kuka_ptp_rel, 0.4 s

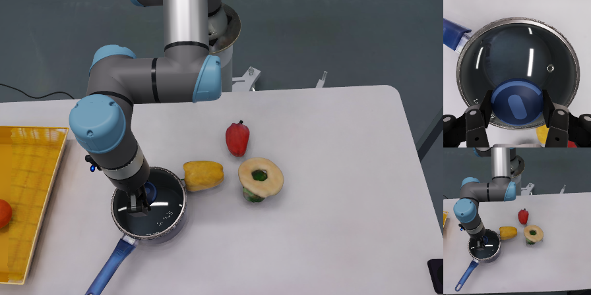R joints 119 -114 -89 -66 92 84, 616 202 129, 0 0 -100, -82 -58 0, 58. Camera 777 519 876, -40 -26 -88, -47 88 -5

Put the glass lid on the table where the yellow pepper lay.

PTP_REL {A1 -0.03, A2 0.27, A3 0.95, A4 -1.47, A5 0.14, A6 -0.05}
GRIP(18.3)
